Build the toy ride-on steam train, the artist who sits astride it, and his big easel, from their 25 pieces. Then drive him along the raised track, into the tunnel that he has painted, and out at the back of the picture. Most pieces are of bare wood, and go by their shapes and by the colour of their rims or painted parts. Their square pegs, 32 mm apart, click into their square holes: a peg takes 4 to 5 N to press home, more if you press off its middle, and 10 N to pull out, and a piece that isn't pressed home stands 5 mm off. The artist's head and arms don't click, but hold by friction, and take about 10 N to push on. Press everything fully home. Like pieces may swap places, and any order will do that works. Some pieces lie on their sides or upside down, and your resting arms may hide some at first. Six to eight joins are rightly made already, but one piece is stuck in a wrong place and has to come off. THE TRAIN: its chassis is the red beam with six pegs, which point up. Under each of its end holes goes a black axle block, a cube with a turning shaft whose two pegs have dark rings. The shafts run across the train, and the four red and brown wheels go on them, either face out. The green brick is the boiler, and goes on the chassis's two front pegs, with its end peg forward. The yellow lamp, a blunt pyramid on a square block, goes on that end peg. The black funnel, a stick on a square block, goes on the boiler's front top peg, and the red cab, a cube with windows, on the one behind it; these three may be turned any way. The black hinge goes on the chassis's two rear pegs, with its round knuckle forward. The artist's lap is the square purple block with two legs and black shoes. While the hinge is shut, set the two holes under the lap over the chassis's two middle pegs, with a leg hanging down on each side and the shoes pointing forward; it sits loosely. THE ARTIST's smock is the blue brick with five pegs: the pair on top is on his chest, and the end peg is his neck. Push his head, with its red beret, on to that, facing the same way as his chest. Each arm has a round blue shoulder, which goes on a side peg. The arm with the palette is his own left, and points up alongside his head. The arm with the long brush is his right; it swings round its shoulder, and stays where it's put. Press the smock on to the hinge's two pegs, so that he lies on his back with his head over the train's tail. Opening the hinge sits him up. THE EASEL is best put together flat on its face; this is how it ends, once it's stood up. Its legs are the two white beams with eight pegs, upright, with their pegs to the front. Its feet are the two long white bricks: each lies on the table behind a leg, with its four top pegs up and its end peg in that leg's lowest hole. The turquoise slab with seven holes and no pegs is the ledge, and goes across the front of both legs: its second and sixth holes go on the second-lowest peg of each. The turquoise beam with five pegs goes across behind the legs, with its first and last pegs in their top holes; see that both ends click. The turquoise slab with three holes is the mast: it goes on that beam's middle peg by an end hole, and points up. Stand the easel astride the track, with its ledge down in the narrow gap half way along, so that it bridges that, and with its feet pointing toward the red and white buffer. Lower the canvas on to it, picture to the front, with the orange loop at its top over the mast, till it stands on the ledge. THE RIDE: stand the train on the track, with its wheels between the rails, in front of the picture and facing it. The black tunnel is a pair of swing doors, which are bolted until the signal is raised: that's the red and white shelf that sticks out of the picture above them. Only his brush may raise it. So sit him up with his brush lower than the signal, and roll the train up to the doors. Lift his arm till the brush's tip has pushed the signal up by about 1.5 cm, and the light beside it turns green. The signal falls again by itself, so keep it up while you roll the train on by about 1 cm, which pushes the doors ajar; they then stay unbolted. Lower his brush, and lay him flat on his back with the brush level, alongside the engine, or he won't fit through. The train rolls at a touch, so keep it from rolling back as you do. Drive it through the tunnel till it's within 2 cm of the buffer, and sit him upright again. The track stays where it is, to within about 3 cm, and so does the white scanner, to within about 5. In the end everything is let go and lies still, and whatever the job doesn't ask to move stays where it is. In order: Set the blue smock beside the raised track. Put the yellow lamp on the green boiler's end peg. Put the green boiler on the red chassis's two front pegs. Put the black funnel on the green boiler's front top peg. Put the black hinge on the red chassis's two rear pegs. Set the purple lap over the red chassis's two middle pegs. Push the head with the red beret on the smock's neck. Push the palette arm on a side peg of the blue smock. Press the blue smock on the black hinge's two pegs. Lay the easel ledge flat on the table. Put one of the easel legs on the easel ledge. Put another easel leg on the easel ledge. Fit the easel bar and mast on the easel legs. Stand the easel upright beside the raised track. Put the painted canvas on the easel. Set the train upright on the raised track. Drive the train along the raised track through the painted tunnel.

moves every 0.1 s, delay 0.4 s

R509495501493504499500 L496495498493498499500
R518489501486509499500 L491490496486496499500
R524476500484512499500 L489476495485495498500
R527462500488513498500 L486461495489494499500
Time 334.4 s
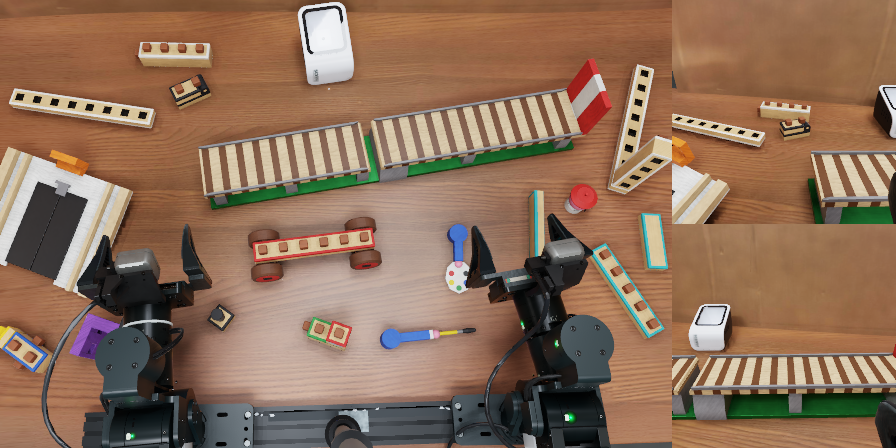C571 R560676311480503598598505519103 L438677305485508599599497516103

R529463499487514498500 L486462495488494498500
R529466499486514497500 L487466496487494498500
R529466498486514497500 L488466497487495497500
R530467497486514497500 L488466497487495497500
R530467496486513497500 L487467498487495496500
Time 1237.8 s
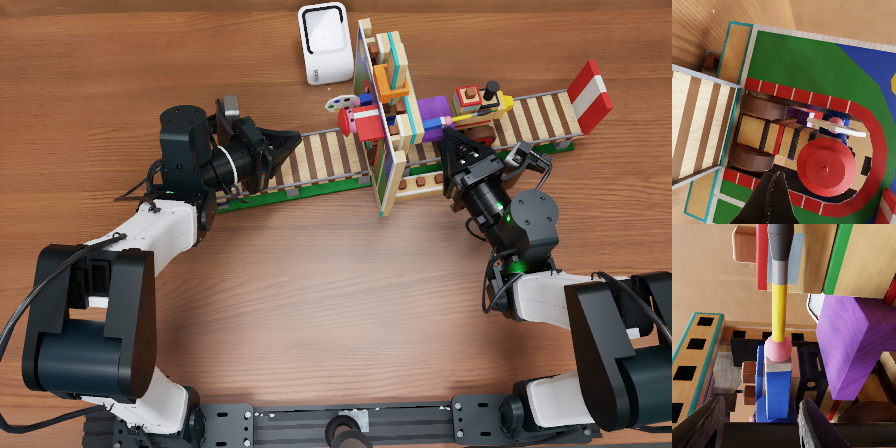C571 R540682347454503589505600499034 L486690348579532553519406529000

R496502507
R496503508
R496504507500501500500
R497504505
R498505502
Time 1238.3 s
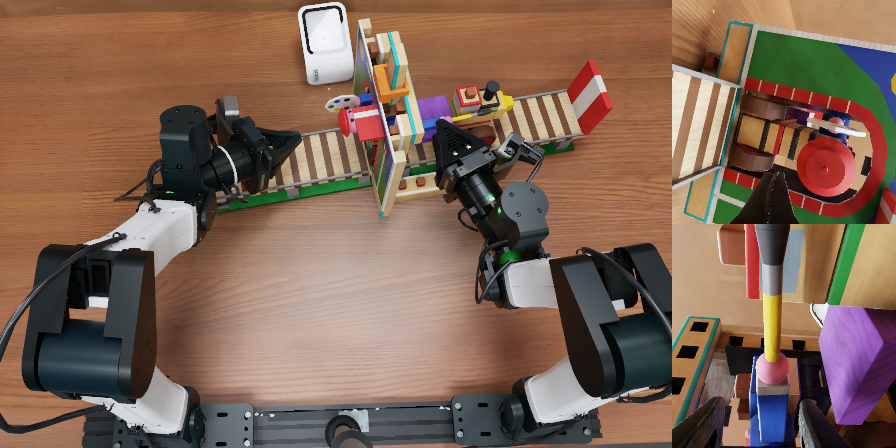C571 R538682350454502589505600500034 L486690348579532553519406529000

R499502501
hold
R500502500
R500502499
R499502499
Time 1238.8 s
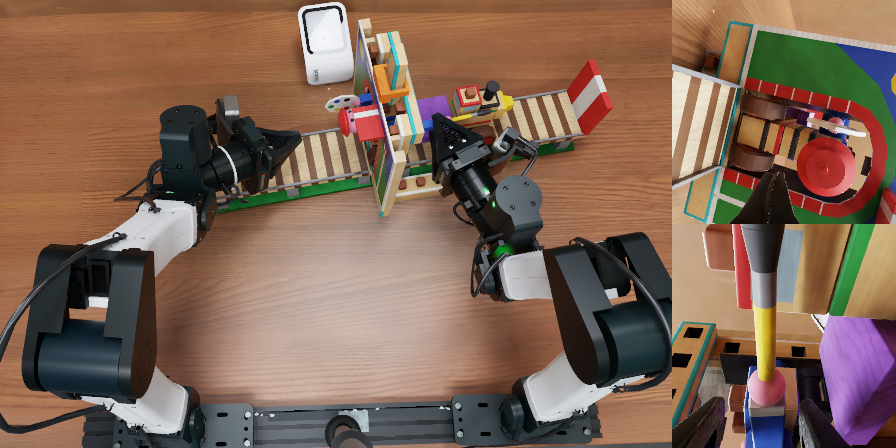C571 R537683352454502589505600500034 L486690348579532553519406529000

R499502499
R499502499
R500502499
R499502499
R500502499
R500502499
R500502499
R500502499
R500502499
R500502499
R500503499
R500503499
R500503499
R500502499
R500502499
hold
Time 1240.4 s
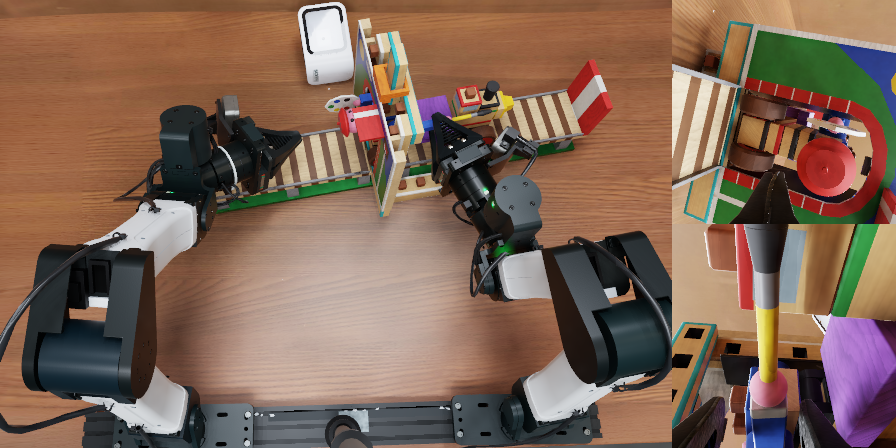C571 R537683352455502589505600501034 L486690348579532553519406529000

R500502499
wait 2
R499502499499500500494
R500502499499500500494
R500502499499500500488
R500502500499500500488
R500501499499500500488
R500502499499500500490
R500501500499500500492
R500501499499500500492
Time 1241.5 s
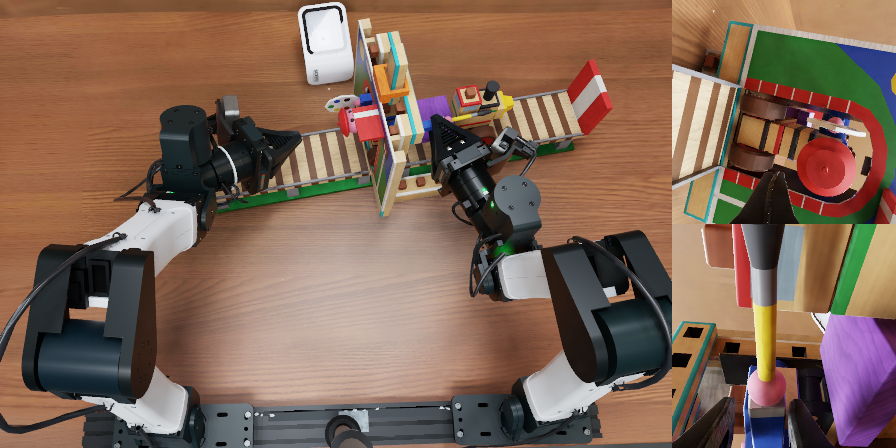C571 R537683352454502589505600501019 L486690348579532553519406529000

R500500499499500500493
R500500499500500501495
R500500499500500501504
hold
hold
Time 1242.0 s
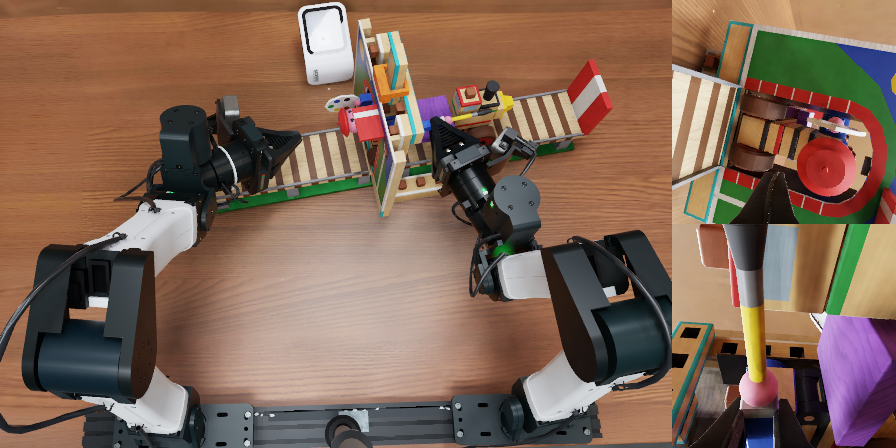C571 R537683352455502589506600500013 L486690348579532553519406529000

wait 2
R509501501
R517501502499500500500
R523502503
R528502504
R527502504
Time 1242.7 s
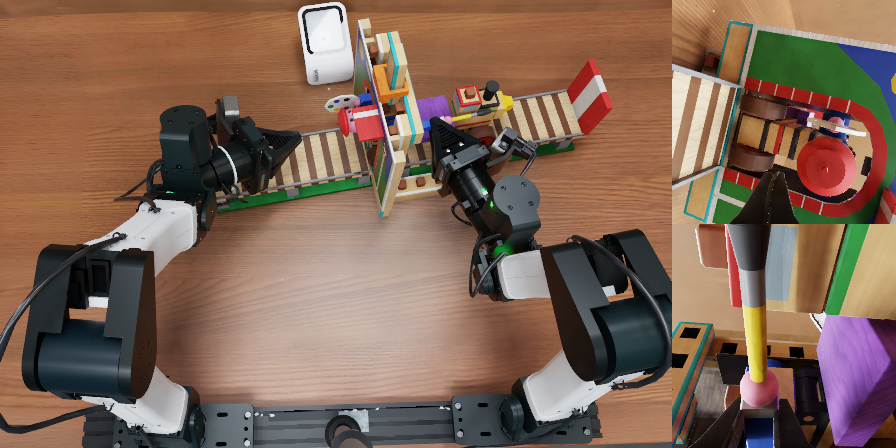C571 R537683352455502589506600500013 L486690348579532553519406529000

R525501504
R524501504
R523501505500497499500
R522501505500497499500
R522501505500497499500
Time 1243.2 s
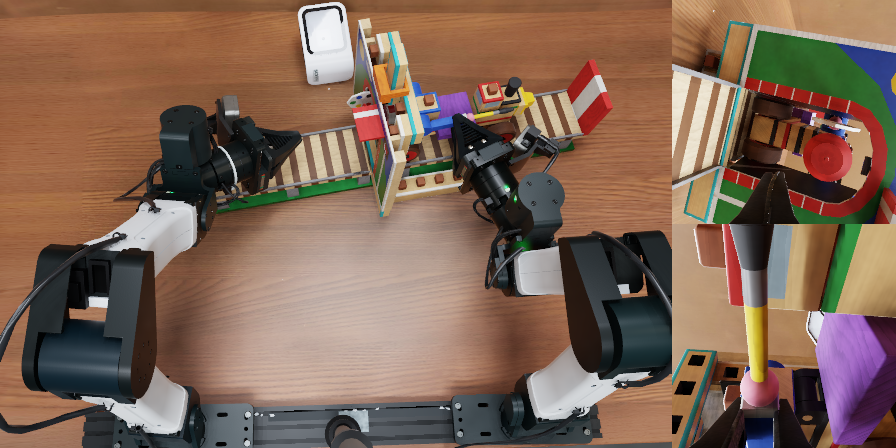C571 R548683354457502590505600500013 L486690348579532553519406529000

R523500505500497499500
R523500506500497499500
R516500504500497498500
R513500504500497498500
R513500504500497499500
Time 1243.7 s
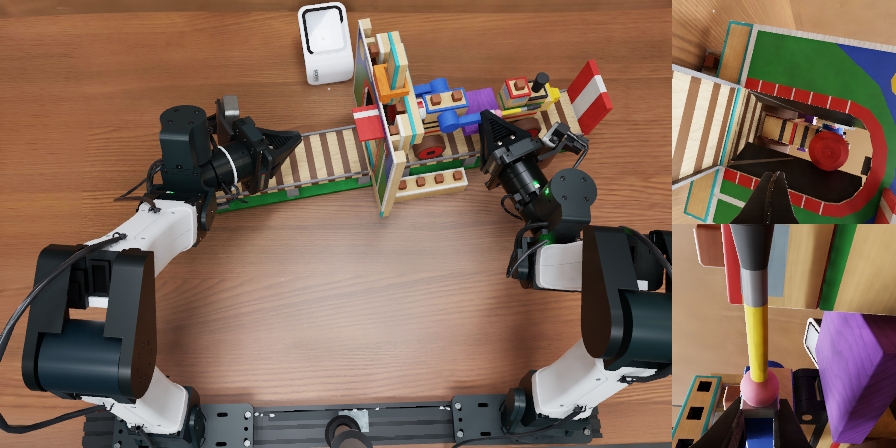C571 R558684355457502590505600500013 L486690348579532553519406529000

R514500504
R512500503
R510500503
R510500503
R509500503
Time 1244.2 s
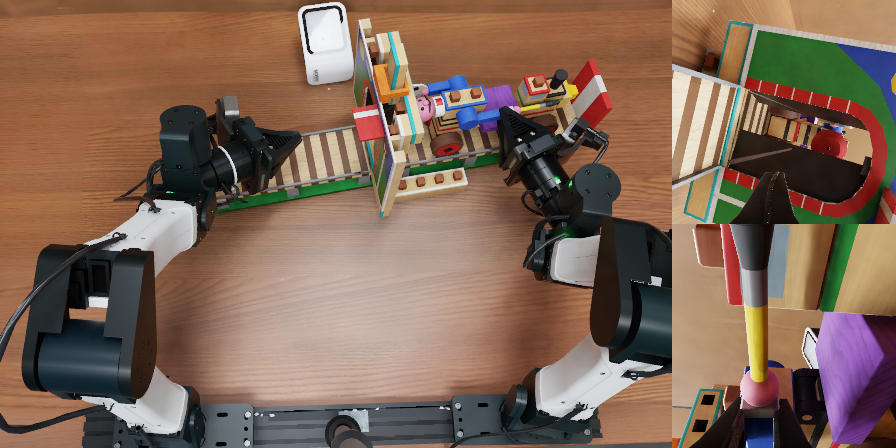C571 R564684357456502590505600500013 L486690348579532553519406529000

R509500503
R509500503
R509500503
R507500502
R505500502
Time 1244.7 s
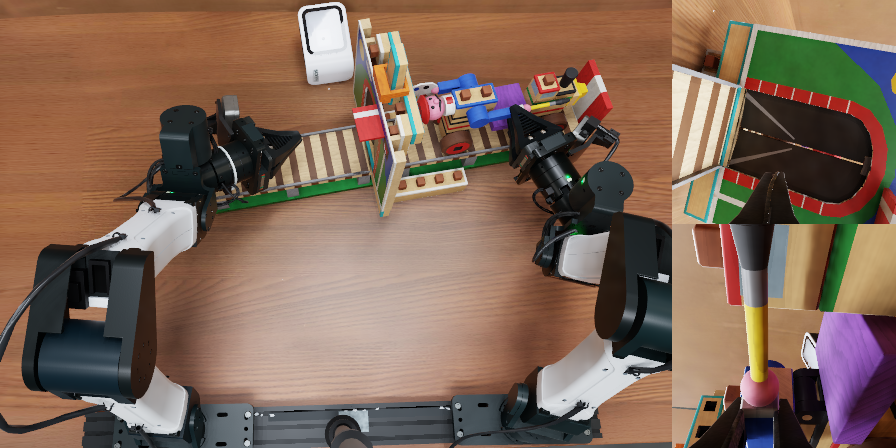C571 R567684357455502590505600500013 L486690348579532553519406529000

R504500502
R503500502
R503500502
R503500502
R503500502
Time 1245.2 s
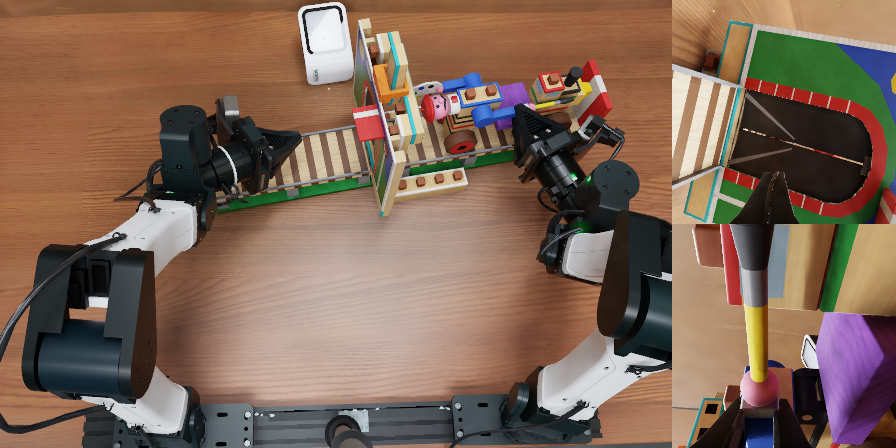C571 R568684358455502589504600500013 L486690348579532553519406529000

R503500502
R503500501
R503500501
R502500501
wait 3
R502500501
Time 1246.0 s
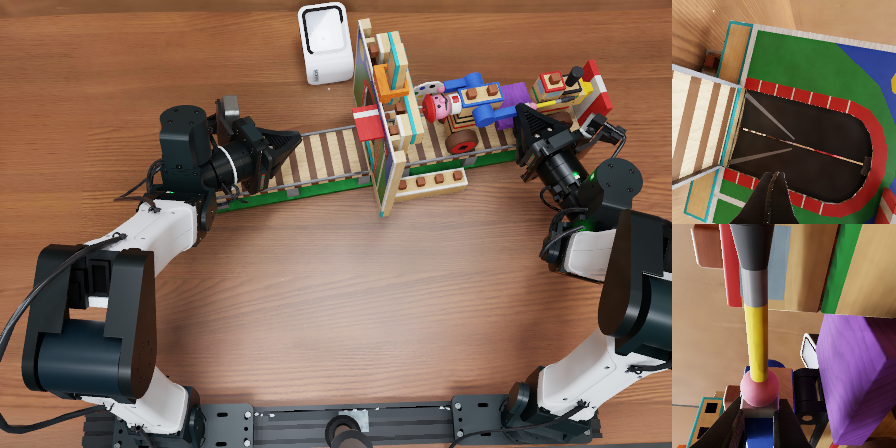C571 R569684358454502589505600500013 L486690348579532553519406529000

R503500500
R508498502500503499500
R513496503501505499500
R516494504501507499500
R518493505502508499500
R523491506502509499500
R528489507502511499500
R533488507502511499500
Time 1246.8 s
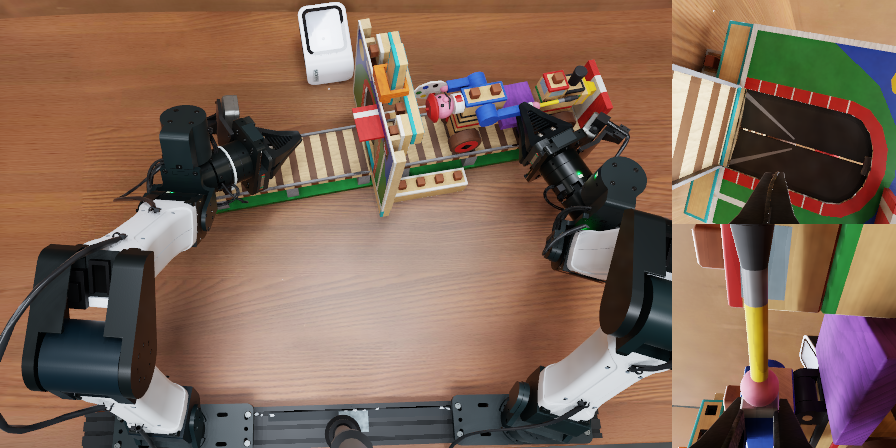C571 R570684358454502589505600500013 L486690348579532553519406529000

R537487508502512499500
R541489508502513499500
R543492508502514499500
R542498507501514499500
R538503507500512499500
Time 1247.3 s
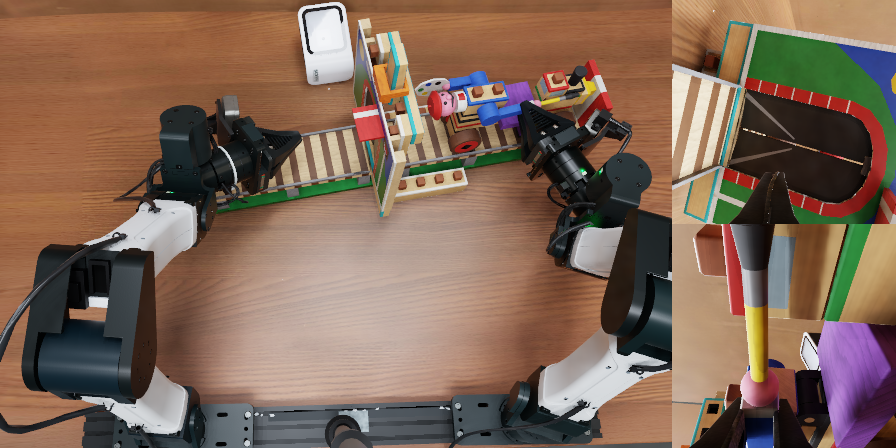C571 R571682359452502588505600500013 L486690348579532553519406529000

R531505507500509499500
R527505506500507499500
R522502506501507499500
R520500505501508499500
R520500504501509499500
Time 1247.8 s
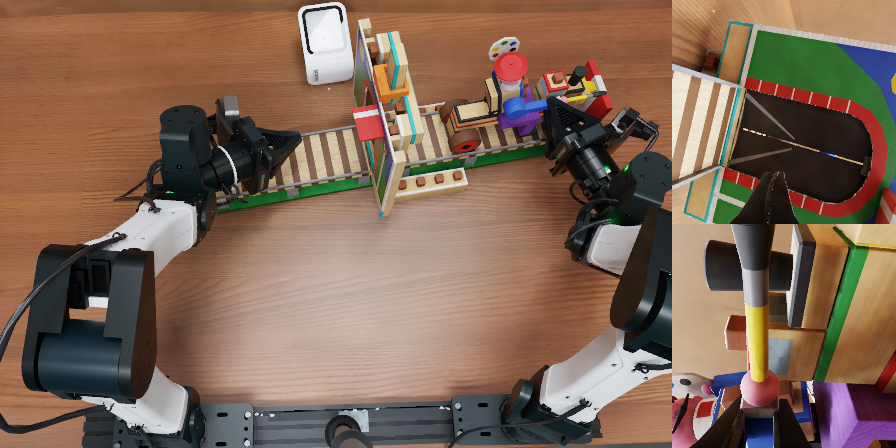C571 R581683360458503590505600499013 L486690348579532553519406529000

R516500503501507499500
R513500503501506499500
R510500502501505499500
R508500501501504499500
R505500501501502499500
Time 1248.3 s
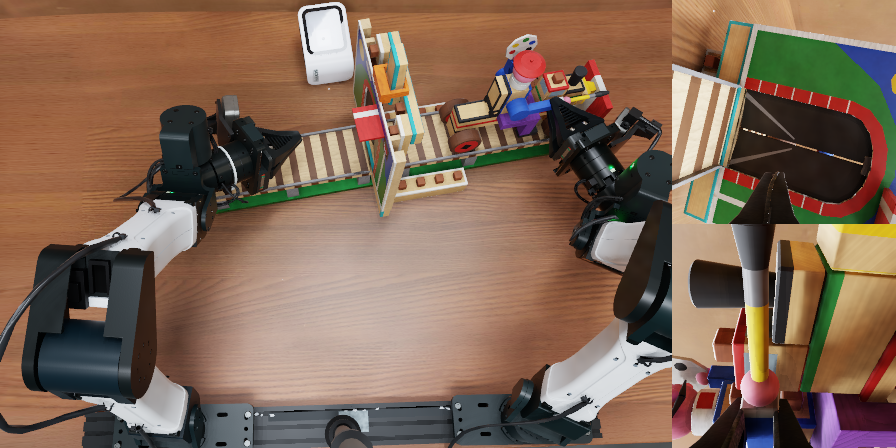C571 R582683361455502589506600500013 L486690348579532553519406529000

R502500500501501499500
R502500500
R503500500
R503500500
R503500500
R503500500
R503500500
R503500500
R502500500
R502500500
R502500500
R503500500
R502500500
R502500500
R503501500
R502501500
R502500500
R502501500
R502500500
R502500500
R503500500
R502500500
R502500500
R502500500
R503500500
R502500500
R501499500
R500498500500500500500
R499498500
R497497500501499500500
R498497500501499500528
R498497500501499500528
R497497500501499500517
R497497500
R497497500
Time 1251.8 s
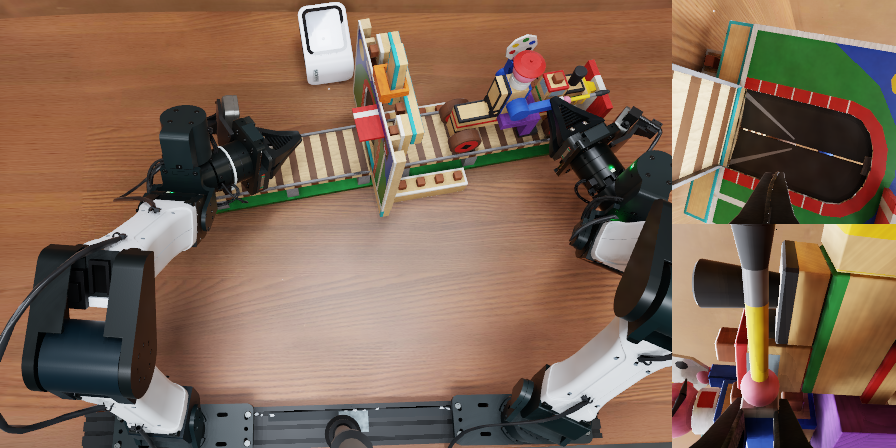C571 R582683361455502589506600501024 L486690348579532553519406529000

R497497500
R496497500
R496497500
R501497490
R506497481
R508498472
R504498467499497500500
R497484474494495498530
R493472481488495497530
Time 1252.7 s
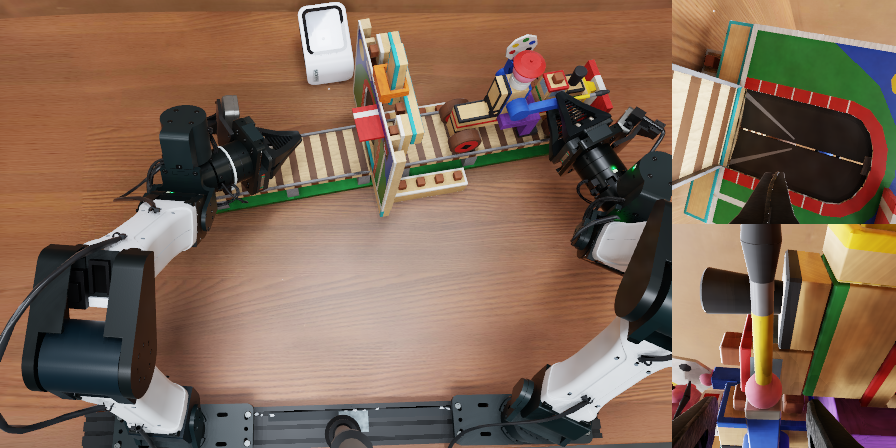C571 R585683360457502590507600501040 L486690348579532553519406529000

R491458487488494493515
R495447493492494488500
R498446497494495486500
R499450497493495486500
R500462499499497488500
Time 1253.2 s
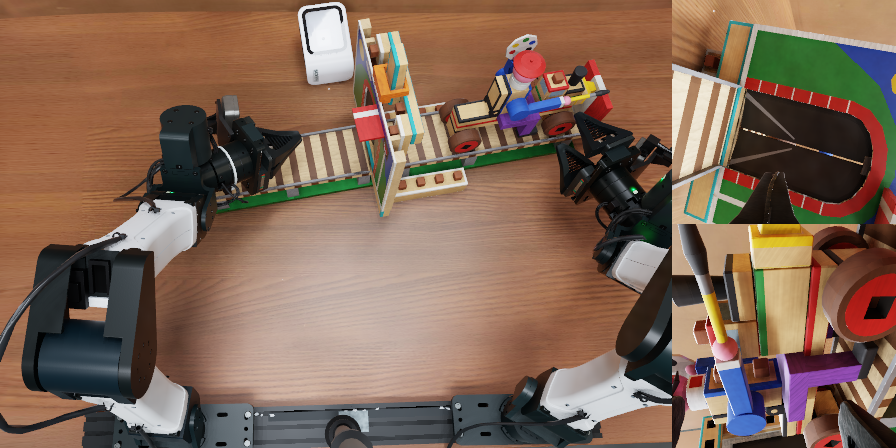C571 R588685350457522587500597475070 L486690348579532553519406529000

R500472502505497489500
R497483500505498494500
R495487499503498497500
R495486499503498498500
R495486499503498498500
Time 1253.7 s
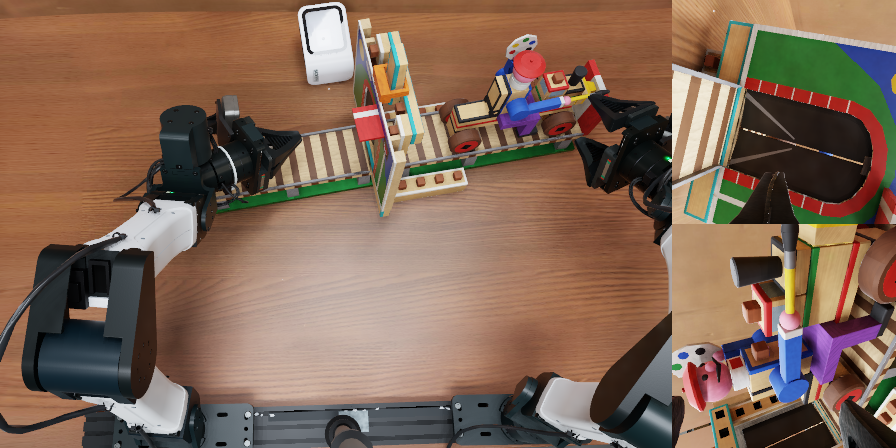C571 R589673349456539581511592462070 L486690348579532553519406529000

R495485500504499498500
R495486500504499499500
R495486500503499499500
R494486499503499500500
R494486499503499500500
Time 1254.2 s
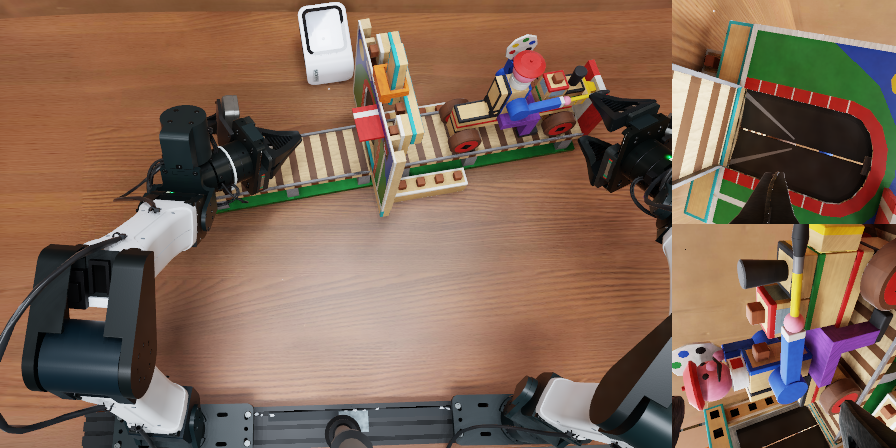C571 R589673349457540581513591461070 L486690348579532553519406529000

R494487499503498500500
R494486499503498500500
R494486499503498500500
R494486499503498500500
R494486499503499500500
R494486499503498500500
R494487499503499500500
R494487499503499500500
R494488499503499500500
R495488499
R495489499
R495489499
R495489499
R495489499
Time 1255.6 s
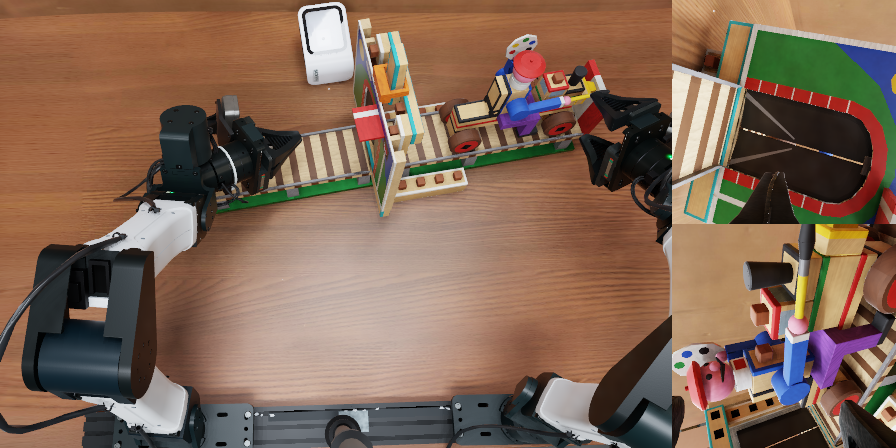C571 R589673349457540581513592462070 L486690348579532553519406529000

R495489499 L496489496500500500540
R496491499 L491477492500500500540
R497495500 L488465489502500500540
R497498500 L487457490505501499540
R497499500 L488457490506501500531
R497499500 L488457491505502500512
R497499500 L493465497506502500500
R497499500 L497473503508502500500
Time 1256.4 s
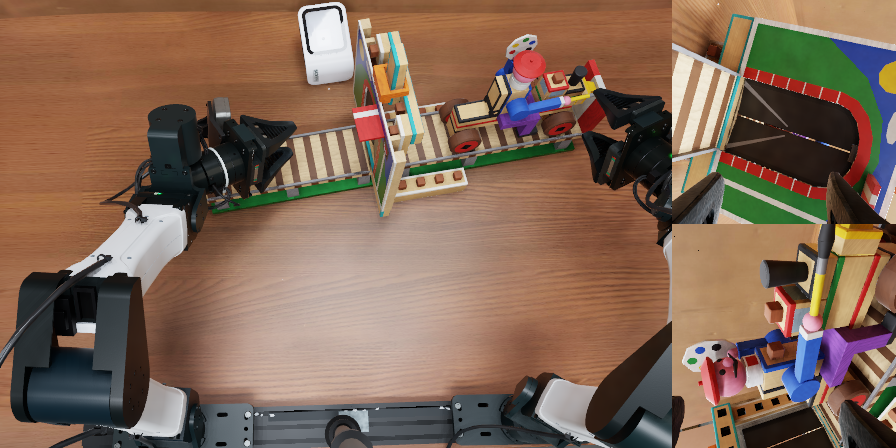C571 R589670349458538582513592464070 L483683344578534553518407533068

R497499500 L500485504506502500500
R498499500 L499490504504501500500
L499490504504501500500
L499491504504501500500
L499491504504501500500
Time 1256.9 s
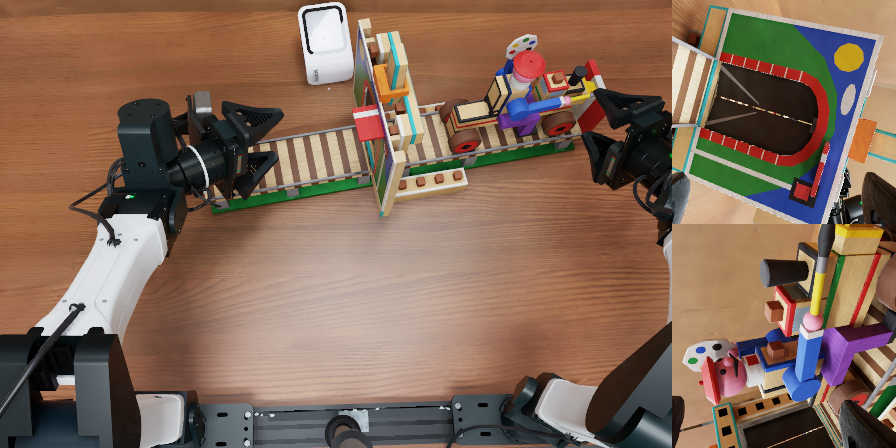C571 R589670349457538582513592464070 L480675341578533553518407532079

L499491504504501500500
L499491505504501501500
L499491505504501501500
L499491505504501500500
L500493504
L500493504
L500493504
L500494504
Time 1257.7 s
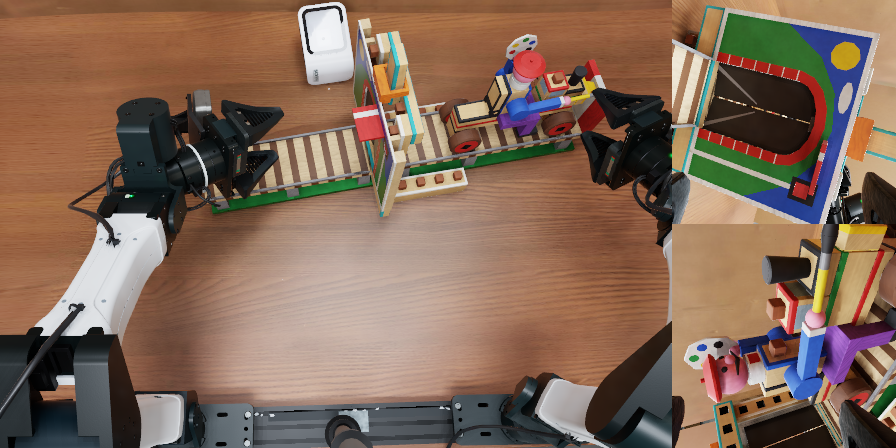C571 R588670349457538582513593464070 L480674341578532553518407531079

L500493504
L500494504
L500493504
L500494504
L500493504
L500494504
L500494504
L500494504
L500494504
L500494504
L499494504
L499496503
L499499502
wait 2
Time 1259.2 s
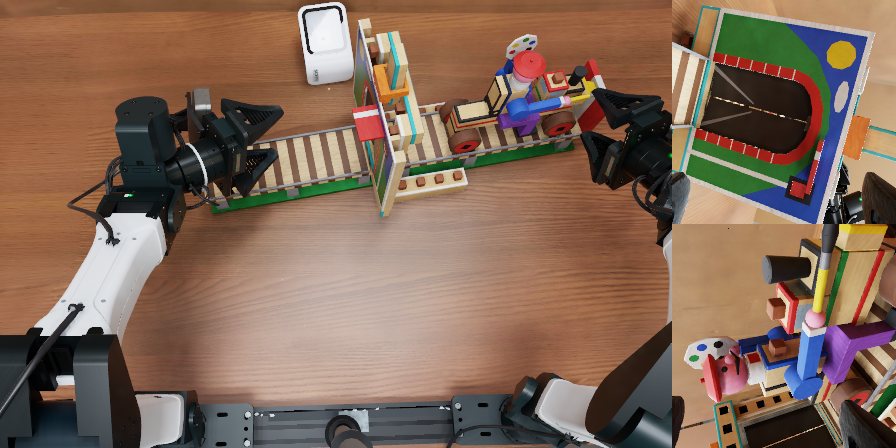C571 R588670349457538582513593464070 L480673341579531553518406529079

hold
hold
hold
hold
hold
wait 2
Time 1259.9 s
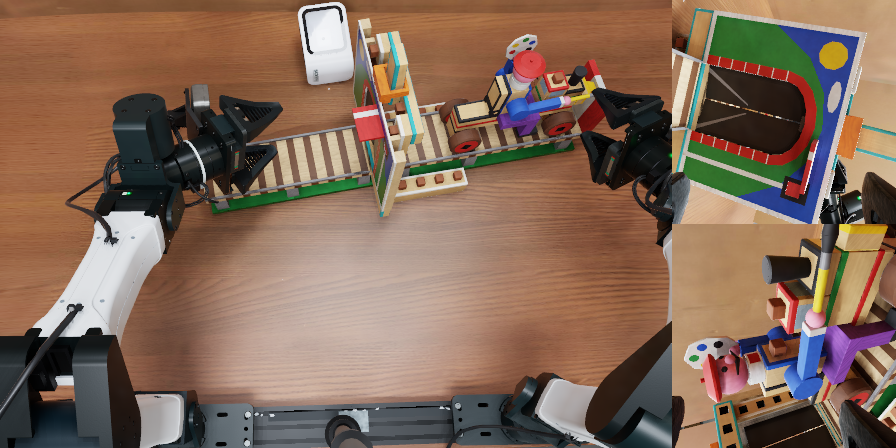C571 R588670349457538582513593465070 L480672342579531553518406528079

hold
hold
hold
hold
hold
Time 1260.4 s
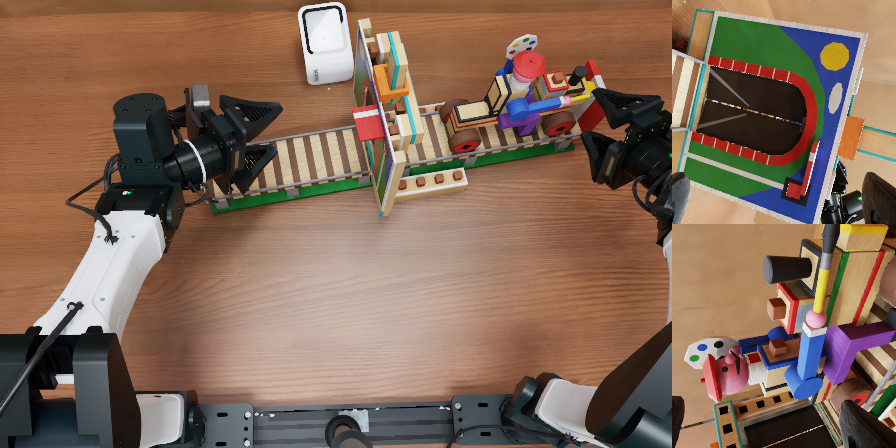C571 R588670349457538582513593465070 L480672342579531553518406528079

done
